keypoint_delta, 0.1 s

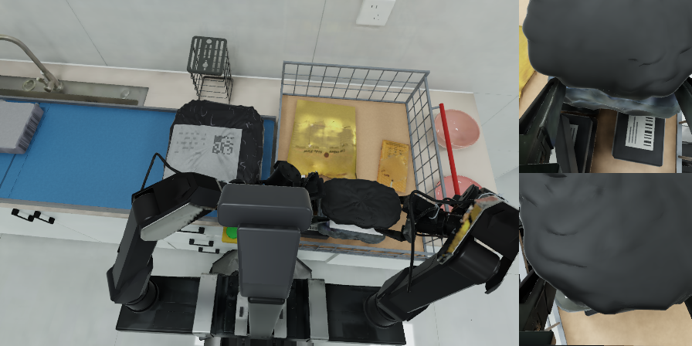R 318 760 222, -73 59 35, 41 -4 91, 76. L 161 759 252, 85 52 8, 10 0 -100, 77. Camera 936, 0 91 41, 100 0 0

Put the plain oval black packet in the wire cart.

R507520495499496504499504494 L506519496502499496501498504
